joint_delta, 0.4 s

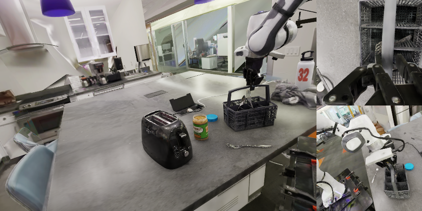R joints -7 0 -33 -141 -13 153 -73, 405 -348 211, 11 -21 -97, -66 71 -23, 30. Camera 238 582 502, 62 -70 -36, -78 -61 -15

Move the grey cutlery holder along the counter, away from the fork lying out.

R503503498501497502504471
